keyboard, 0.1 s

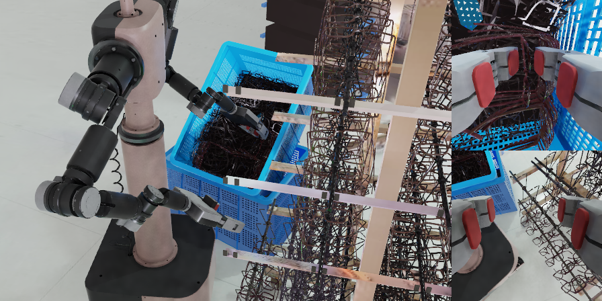R 6 1147 1277, 48 69 54, 67 11 -73, 105. L 167 1243 1946, 52 74 42, 74 -14 -66, 29. Camera 1821, 0 56 83, 100 0 0

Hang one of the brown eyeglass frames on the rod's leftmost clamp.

R> x1 L> a1 f1 x3
